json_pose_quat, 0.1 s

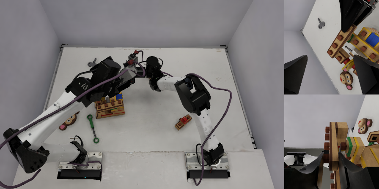R 359 138 191, -2 100 1, 5 2 -100, 27. L 299 168 292, 79 -9 -60, -54 -55 -64, 92. Camera -167 21 965, 49 -1 -87, 0 -100 1
{"right": {"position": [0.359, 0.138, 0.191], "rotation": [0.712, -0.702, -0.027, -0.010], "gripper": 0.027}, "left": {"position": [0.299, 0.168, 0.292], "rotation": [0.177, -0.778, 0.443, -0.409], "gripper": 0.092}}

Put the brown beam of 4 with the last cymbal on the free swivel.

{"right": {"position": [0.362, 0.137, 0.176], "rotation": [0.706, -0.708, -0.018, 0.000], "gripper": 0.000}, "left": {"rotation": [0.178, -0.778, 0.443, -0.408]}}
